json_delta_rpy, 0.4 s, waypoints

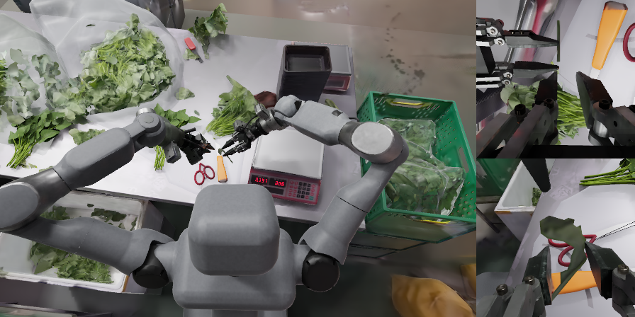R 430 55 176, -26 77 -58, 97 21 -16, 35. L 412 103 218, 25 -52 -82, -27 77 -57, 19. Camera -86 -6 1095, 47 1 -88, 2 -100 0

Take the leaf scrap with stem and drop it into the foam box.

{"right": {"position": {"x": 0.0, "y": 0.0, "z": 0.1}, "grip": 0.34}, "left": {"position": {"x": 15.3, "y": -27.6, "z": -29.8}, "rotation": {"roll": -0.3, "pitch": -0.3, "yaw": -0.5}}}
